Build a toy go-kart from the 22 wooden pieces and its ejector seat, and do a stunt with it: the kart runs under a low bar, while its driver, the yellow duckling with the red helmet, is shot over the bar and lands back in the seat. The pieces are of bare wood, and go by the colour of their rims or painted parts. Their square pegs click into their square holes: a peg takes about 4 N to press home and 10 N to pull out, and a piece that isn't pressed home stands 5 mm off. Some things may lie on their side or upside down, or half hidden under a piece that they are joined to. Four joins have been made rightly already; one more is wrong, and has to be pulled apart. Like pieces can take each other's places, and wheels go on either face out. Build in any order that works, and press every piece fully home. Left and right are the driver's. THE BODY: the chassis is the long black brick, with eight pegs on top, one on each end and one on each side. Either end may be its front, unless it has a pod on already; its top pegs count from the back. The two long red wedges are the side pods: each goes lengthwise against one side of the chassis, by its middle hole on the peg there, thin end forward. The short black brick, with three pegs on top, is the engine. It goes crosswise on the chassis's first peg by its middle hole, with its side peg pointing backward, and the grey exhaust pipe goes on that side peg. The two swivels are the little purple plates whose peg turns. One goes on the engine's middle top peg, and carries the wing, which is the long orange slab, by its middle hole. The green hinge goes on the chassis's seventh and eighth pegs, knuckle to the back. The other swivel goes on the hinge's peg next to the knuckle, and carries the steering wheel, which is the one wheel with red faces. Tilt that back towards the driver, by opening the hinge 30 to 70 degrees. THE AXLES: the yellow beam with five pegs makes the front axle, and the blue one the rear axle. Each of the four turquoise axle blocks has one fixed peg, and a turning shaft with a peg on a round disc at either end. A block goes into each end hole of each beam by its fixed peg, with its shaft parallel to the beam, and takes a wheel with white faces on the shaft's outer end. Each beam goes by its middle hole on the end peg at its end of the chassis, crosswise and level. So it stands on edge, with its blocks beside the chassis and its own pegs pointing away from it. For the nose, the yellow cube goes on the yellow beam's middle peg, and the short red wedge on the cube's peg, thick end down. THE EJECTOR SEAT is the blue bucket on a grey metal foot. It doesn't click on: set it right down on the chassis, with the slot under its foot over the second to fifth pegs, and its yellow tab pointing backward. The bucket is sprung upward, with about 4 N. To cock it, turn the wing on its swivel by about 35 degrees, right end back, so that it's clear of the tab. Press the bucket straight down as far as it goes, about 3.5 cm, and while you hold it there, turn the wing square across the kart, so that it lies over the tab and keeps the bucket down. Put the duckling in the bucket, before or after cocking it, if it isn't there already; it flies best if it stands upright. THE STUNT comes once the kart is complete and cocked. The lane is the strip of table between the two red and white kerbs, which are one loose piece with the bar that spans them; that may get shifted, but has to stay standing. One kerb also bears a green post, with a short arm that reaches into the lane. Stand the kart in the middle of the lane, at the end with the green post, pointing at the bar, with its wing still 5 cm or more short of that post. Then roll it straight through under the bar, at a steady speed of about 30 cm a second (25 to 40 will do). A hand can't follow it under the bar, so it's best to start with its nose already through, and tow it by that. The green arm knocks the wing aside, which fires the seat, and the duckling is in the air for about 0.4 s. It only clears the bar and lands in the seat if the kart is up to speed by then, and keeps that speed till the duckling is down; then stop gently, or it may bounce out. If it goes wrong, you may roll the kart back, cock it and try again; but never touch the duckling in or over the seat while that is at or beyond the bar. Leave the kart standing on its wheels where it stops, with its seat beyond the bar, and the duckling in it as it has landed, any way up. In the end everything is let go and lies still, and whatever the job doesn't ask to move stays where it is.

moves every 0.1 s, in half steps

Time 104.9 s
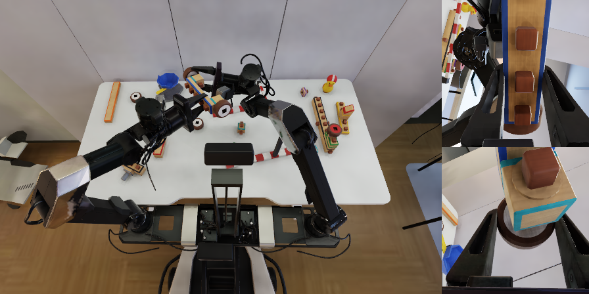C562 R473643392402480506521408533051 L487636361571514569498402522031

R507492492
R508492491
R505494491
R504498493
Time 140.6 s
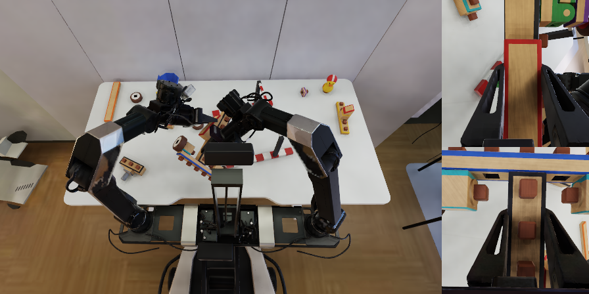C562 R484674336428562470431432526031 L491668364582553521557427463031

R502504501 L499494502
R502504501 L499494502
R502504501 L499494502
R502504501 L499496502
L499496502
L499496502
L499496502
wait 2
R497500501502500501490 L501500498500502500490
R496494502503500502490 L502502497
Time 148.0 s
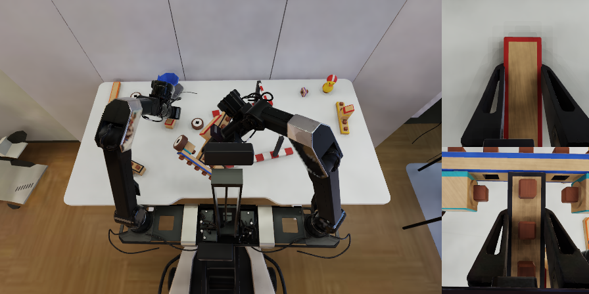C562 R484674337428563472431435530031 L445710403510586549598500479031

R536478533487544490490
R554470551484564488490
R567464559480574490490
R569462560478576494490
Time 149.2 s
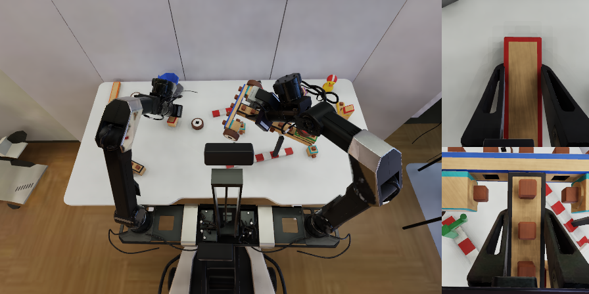C562 R520655366439561551549478584031 L450706406518583553597495475031

R571466545488570532490 L595406555539528477490
R569468541489566533490 L598404535542540483490
R550478530495548525490 L593418481546556502490
R534486521498530515490 L585424439553564517490
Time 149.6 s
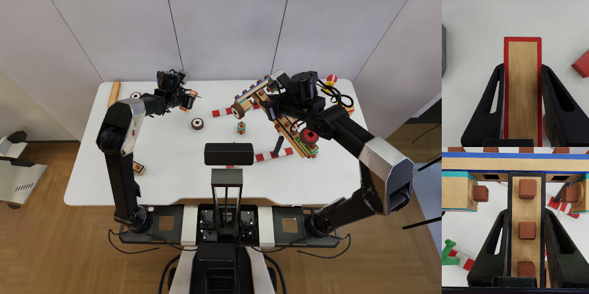C562 R531649373452554569580496560031 L468691410541565564584502445031

R515496509499514506490 L580440408552566526490
R509500508499506502490 L581446404552566526490
R504500505 L578450404555566526490
R504500505 L575452405558564523490
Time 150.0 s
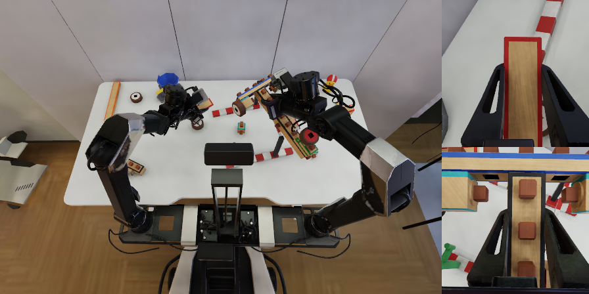C562 R532649373453554570582497557031 L483683392559551562546542422031

R504500505 L573454406559562521490
R504500505 L571458408559560521490
R504500505 L570460409563558519490
L571462412565558516490
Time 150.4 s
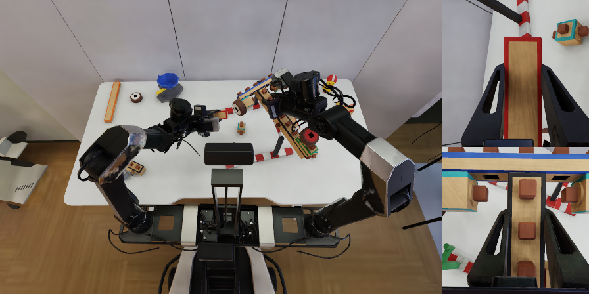C562 R533649374453554570582497557031 L497677376576537553505578438031

L572466415566556514490
L572466419567552512490
L574468423571552510490
L577472425570552507490
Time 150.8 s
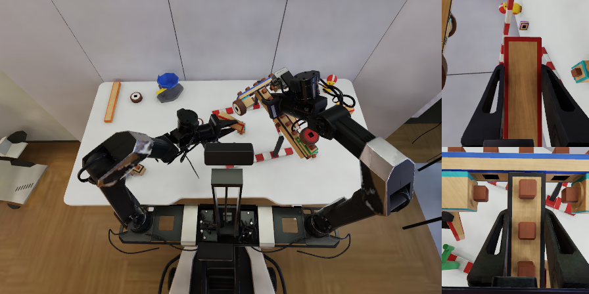C562 R533649374454554570582497557031 L512671360590523536481597487031

L590472431565550504490
L602468431563548500490
L599442436535538495490
L589426437505528496490
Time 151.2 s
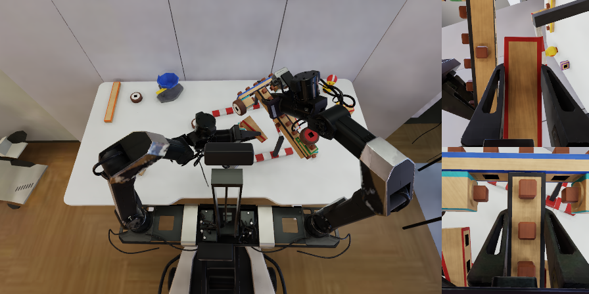C562 R533649374454554570582497556031 L529665348597517515480595523031

L565432462499516495490
L546450485501510494490
L523482500
L511494502
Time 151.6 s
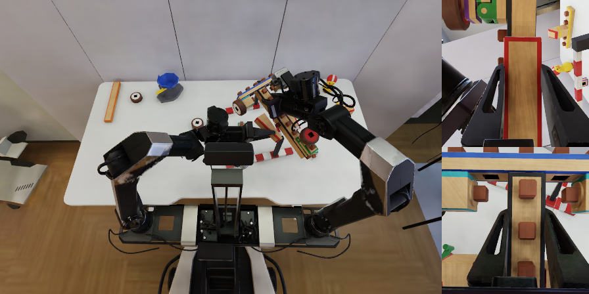C562 R533649374454554570582497556031 L537658344599514509484596524031

L503492499
L501490498
L501492498
L499492497
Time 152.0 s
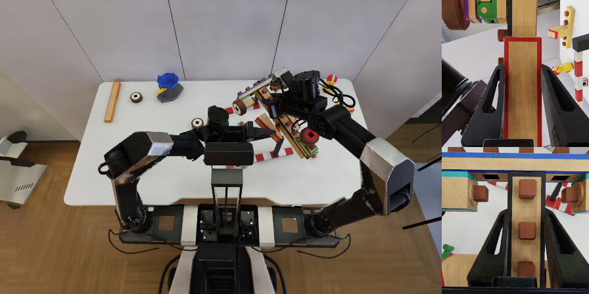C562 R533649374454554570582497556031 L537658345599514509484596524031

L499494497
L499496497
L501496498
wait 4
L502504501501500498490
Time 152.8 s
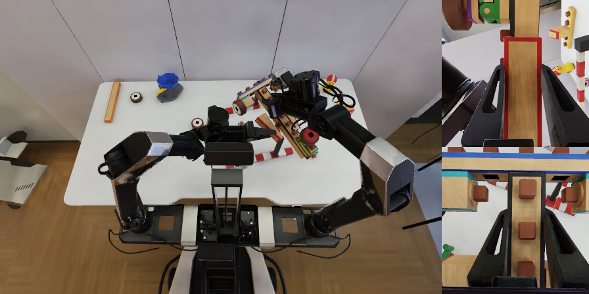C562 R533649374454554570582497556031 L537657344599514509484596524031

L506510501502500497490
L511514502504500498490
L510520503
L509516505
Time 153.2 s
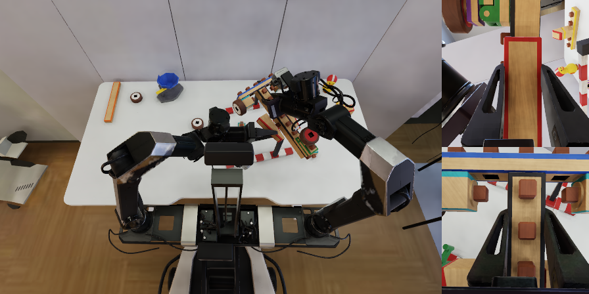C562 R533649374454554570582497556031 L539658344599512508486596525031

L508508507
L506504506
L502502504
L501504503
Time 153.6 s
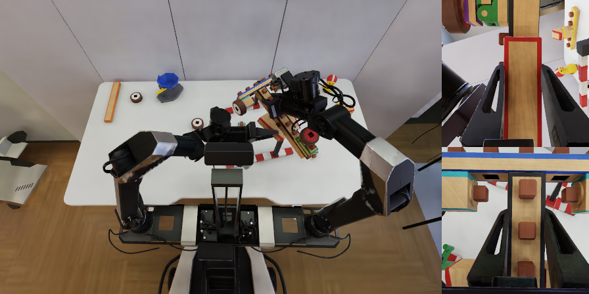C562 R533649374454554570582497556031 L539658345599512508486596525031

L501504503
L501506503
L501506503
L501504503
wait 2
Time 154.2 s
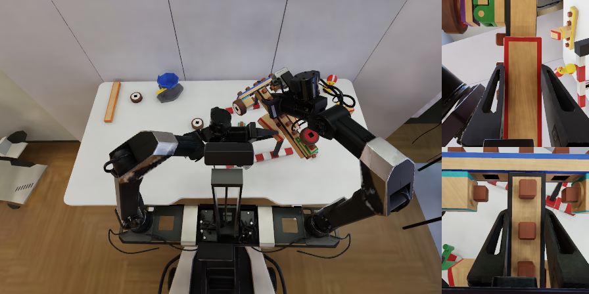C562 R533649374454554570582497556031 L539659345599512508486596525031

hold
L502500504
L507500509
L508498510
L508500507
L506498506
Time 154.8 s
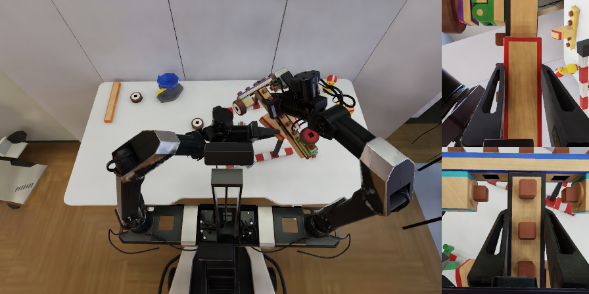C562 R533649374454554570582497556031 L541659346599512508486596525031

L506498506
L504498505
hold
hold
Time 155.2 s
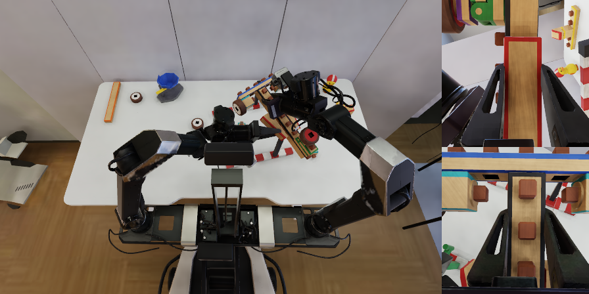C562 R533649374454554570582497556031 L542659346599512508486596525031

hold
R493500496499498502490 L499498506501498498490
R486502492498496503490 L501498510
R484502488498494503490 L502498513501496498490
R480502486495492504490 L502498515
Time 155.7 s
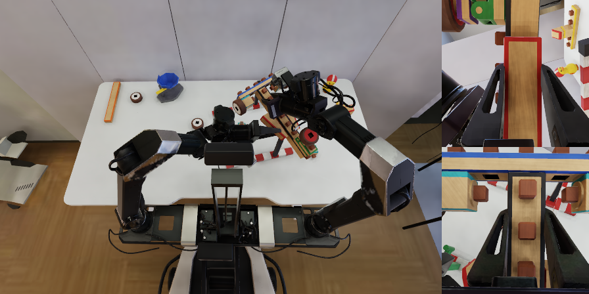C562 R533649374453553570583498556031 L542659347599512509486596525031

R478504482495492504490 L505500515504492498490
R478504482495492504490 L506500513507490497490
R478504482495492504490 L505498515502496497490
R478504482495492504490 L502494515492506498490
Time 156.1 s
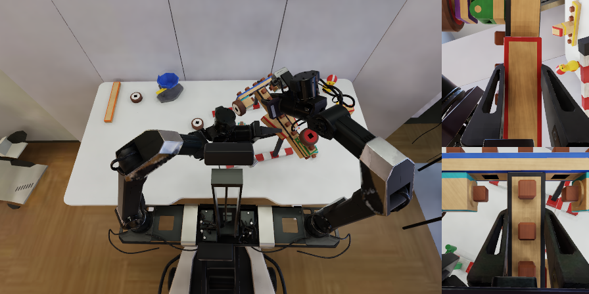C562 R532649374453554570582499557031 L542660347599512509486595527031

R480504483495492504490 L503490514491502499490
R480500486497492505490 L502488515495490501490
R480500486497492505490 L502492515502486501490
R480500486498492503490 L502494513510488499490
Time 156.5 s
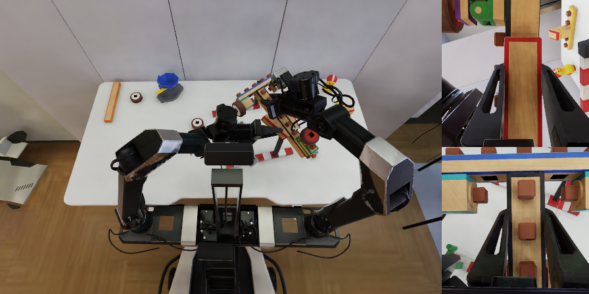C562 R532649374452554570582499557032 L543660347598514510484595525031

R485500486498494503490 L501496514507494497490
R485502486496494502490 L499494513500500493490
R487502487496494502490 L500494512499500495490
R485502486498494503490 L499494513
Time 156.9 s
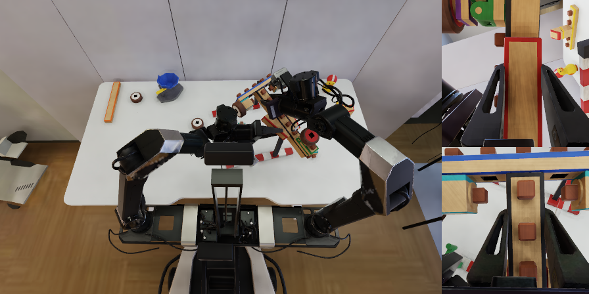C562 R532649374453554569582499557032 L543660347599513508485595526031

R484500488498494503490 L499492513500494496490
R484500488498494503490 L499492513500494496490
R485500486498494503490 L497492512500494496490
R485498486498494503490 L497492512
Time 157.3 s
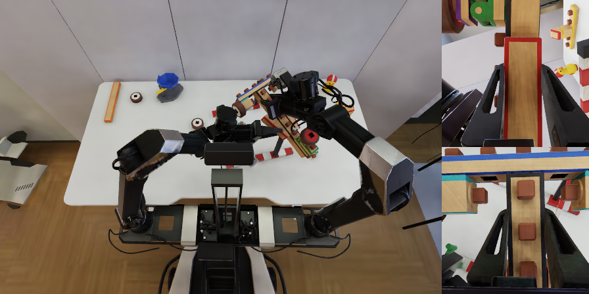C562 R532650374453554569582499557032 L543660347599513509485595526031

R485498486498494503490 L499492513
R487498487498494503490 L499490513
R487498487498494503490 L499492513
R491498492499498502490 L498492511499496497490
R498498496502498501490 L499492506499498497490
R501496498503500499490 L498492503
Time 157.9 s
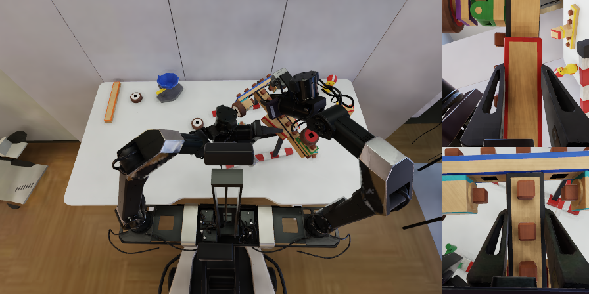C562 R532650374453554570582499557032 L543660347599513509485596526031

R501496498 L496492502
R506496501501502498490 L497492498500500500490
R510496503503504499490 L498494496
R510496506504504498490 L497496493498502499490
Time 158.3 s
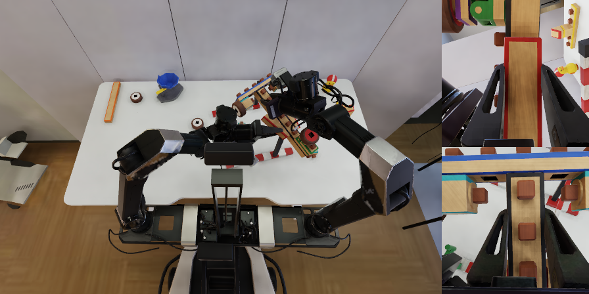C562 R532649374453554570582498557032 L543660348599513509485596526031

R510498503 L497496493
R510498503 L497496493
R510498503 L496496495
R508498502 L496496495
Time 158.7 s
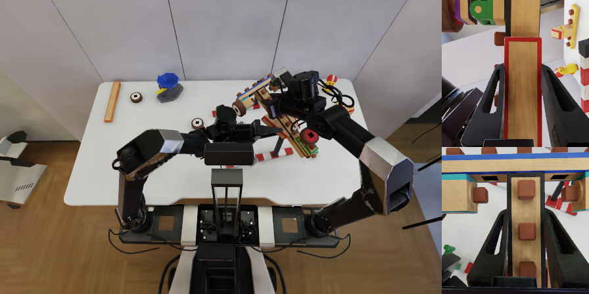C562 R532649374453554570582498557031 L543660347599512509486596525031

R508498502 L498496496
R508498502 L499496497
R507498504 L499496497
R505498503
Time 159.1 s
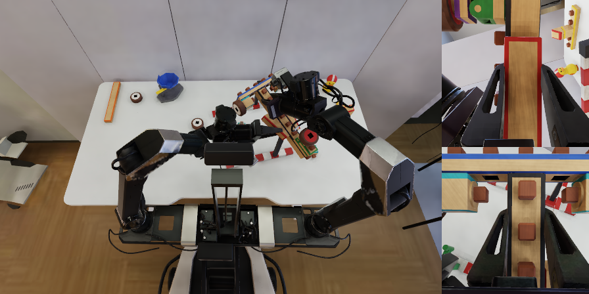C562 R533649374454554571583497556031 L543660347599512509486596525031

R505498503
R503498502
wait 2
R500500500 L500498500
R497500498499498502490 L501498503
L499498502502500501518
L499500502502500501518
L499500502500500500516
R490500494 L503506502
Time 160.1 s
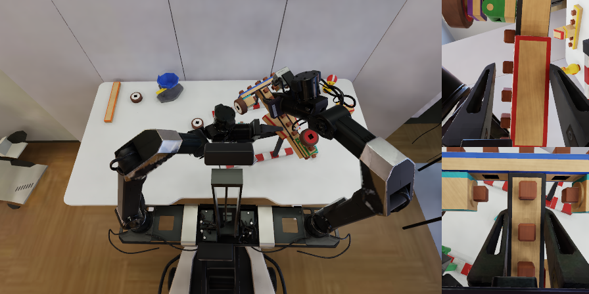C562 R534649375455553571583497555031 L542658347599512508487596525048

R491500495 L502508504
R493500496 L502506504
R495500497 L503506502
L502506501
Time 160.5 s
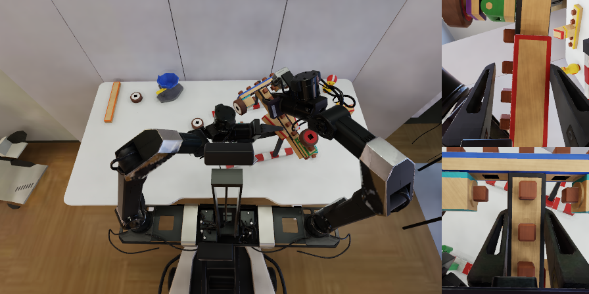C562 R533649374454553571583497556031 L542659347599512508486596525048

L500504500
hold
hold
L482498499
L464496497
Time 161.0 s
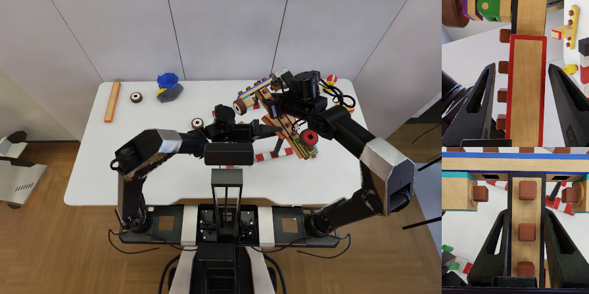C562 R533649374454554571583497556031 L542659347599512508486596525048

L419492503498490503500
L385482508496482507500
R498490499498500499490 L359480518491468515500
R497482498496500495490 L352480526486456520500
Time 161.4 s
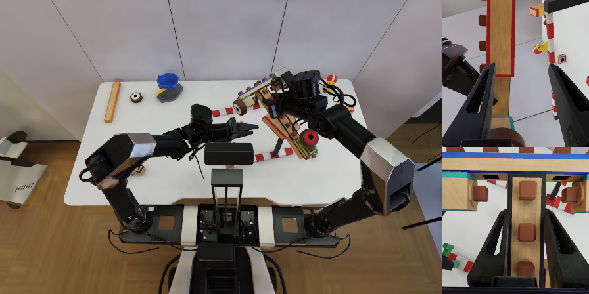C562 R533649374454554570583497556031 L524660350596521519476595518048

R474466496492490493490 L349482522484452519500
R453458493490482489490 L348484516484454519500
R409456500496464491490 L347486511483454520500
R377460503505450496490 L347486506482454519500
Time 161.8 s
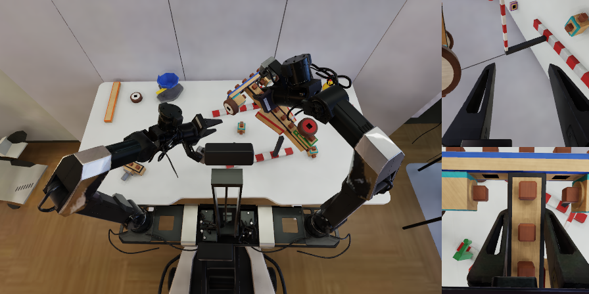C562 R525641372449561561574496567031 L495661355580541544457590494048

R360486505508444495490 L350486501483454518500
R358512499507446492490 L349486499484454516500
R362534490508446495490 L351490492481454517500
R363544483507446497490 L351492488479454515500
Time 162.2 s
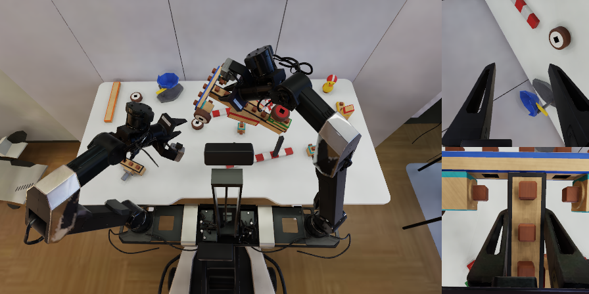C562 R494642370429559537539489592031 L462662355554561559451579463048

R373560478507450497490 L360492481478456513500
R379570477508452498490 L366496478478456513500
R390586469507456497490 L404496482485468510500
R397592469507458497490 L437496488491478507500
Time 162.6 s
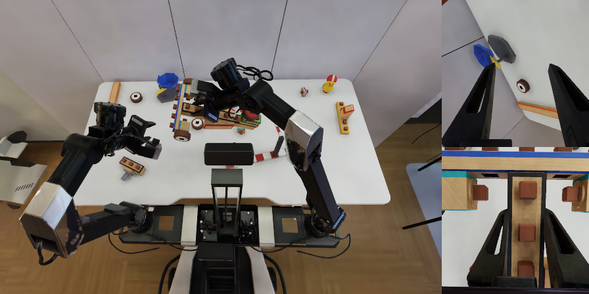C562 R474654366421558518510483598031 L441662352534572561456569442048

R415608468503464495490 L471496494496490502500
R430622470500468493490 L489496498
R460636469491476483490 L498496499
R482642471487484476490
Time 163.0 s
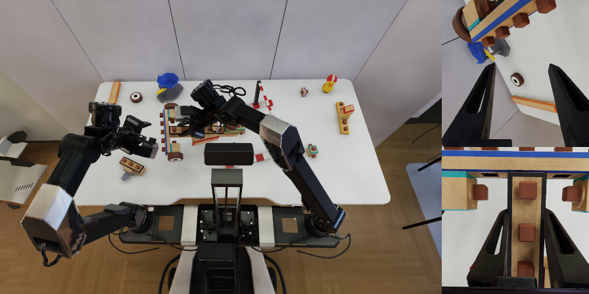C562 R460675360422562501487483598031 L438662351530573561458568439048

R503636472482490471490
R512628468483492469490
R513592475487494478490
R509562485491496488490
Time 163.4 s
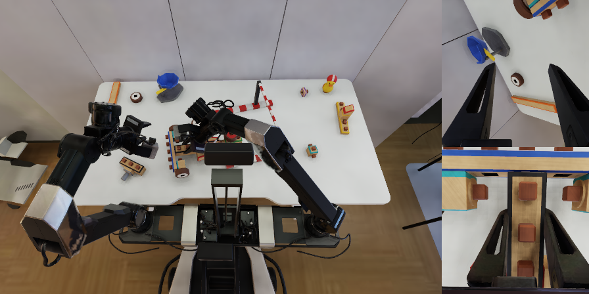C562 R461699354434575489479496598031 L438662351530573561458568439048

R506526494496498495490
R504512498
R505510499
R505510499
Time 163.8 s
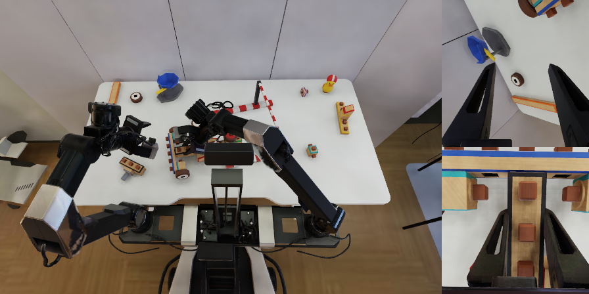C562 R461701354435575488479496598031 L438661351531573561458568440048

R505510499
R505510499
R505508499
R504506500
R503504499
